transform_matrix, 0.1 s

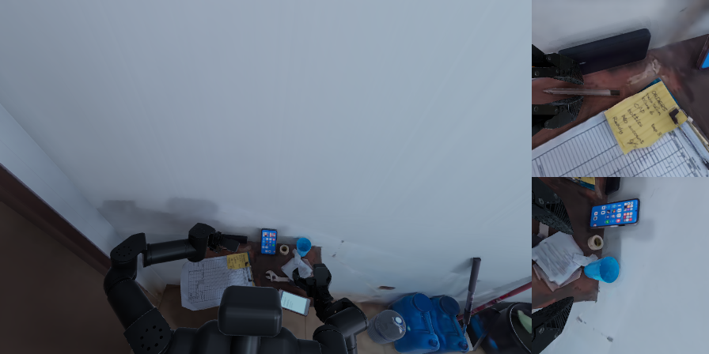R 370 -221 147, 79 12 -60, 15 -99 -1, 95. L 482 203 21, 24 -7 -97, -93 27 -25, 21. Camera -52 -37 1257, 64 3 -77, 8 -100 3
right matrix: 0.590 0.147 0.794 0.370 0.082 -0.989 0.122 -0.221 0.803 -0.007 -0.596 0.147; gripper: 0.095
left matrix: -0.276 -0.931 0.237 0.482 -0.961 0.268 -0.066 0.203 -0.002 -0.246 -0.969 0.021; gripper: 0.021

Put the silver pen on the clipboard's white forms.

left matrix: -0.276 -0.932 0.236 0.480 -0.961 0.267 -0.067 0.203 -0.001 -0.246 -0.969 0.017; gripper: 0.000
